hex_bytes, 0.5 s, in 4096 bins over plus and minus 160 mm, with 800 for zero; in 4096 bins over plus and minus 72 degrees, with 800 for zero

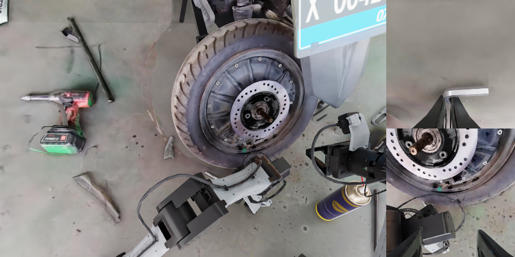R 300 601 271, -46 69 56, 89 33 32, 50. L 117 875 277, -31 90 29, -67 1 -74, 7. Camera 892, 0 87 48, 100 0 0

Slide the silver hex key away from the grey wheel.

8008008008008008007EE8A6A5E6D275D8056BBFFF
